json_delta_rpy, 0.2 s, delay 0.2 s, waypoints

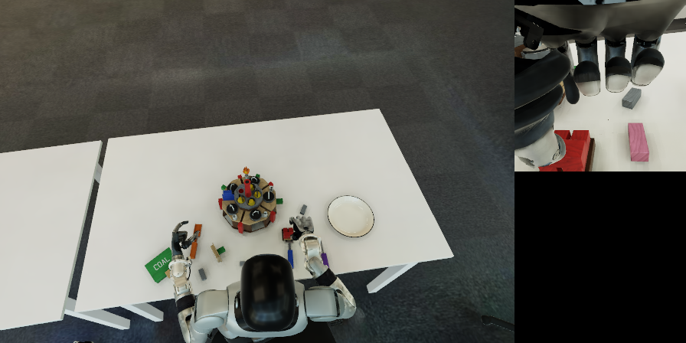R 300 -112 66, 14 24 -96, -99 1 -14, 38, tips -14 -71 137, -15 -122 135, 2 -82 86, 16 -84 82, 28 -86 76. L 297 258 116, 71 -69 15, 70 71 -5, 48, tips 13 67 138, 10 129 135, 17 82 84, 30 83 78, 44 87 71. Camera -136 10 1121, 56 0 -83, -2 -100 -2

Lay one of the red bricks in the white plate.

{"right": {"position": {"x": -1.9, "y": 6.1, "z": -11.0}, "rotation": {"roll": 6.0, "pitch": -1.3, "yaw": 0.6}, "grip": 0.46, "thumb": {"thumb_x": -0.3, "thumb_y": 1.0, "thumb_z": 0.2}, "ring": {"ring_x": 0.0, "ring_y": 0.0, "ring_z": -0.1}}, "left": {"position": {"x": -0.1, "y": 0.5, "z": 0.1}, "rotation": {"roll": 0.5, "pitch": 0.3, "yaw": 0.1}, "grip": 0.62, "thumb": {"thumb_x": -0.2, "thumb_y": -0.9, "thumb_z": 0.2}, "index": {"index_x": -0.2, "index_y": 0.8, "index_z": 0.0}, "ring": {"ring_x": 0.0, "ring_y": 0.0, "ring_z": -0.1}}}
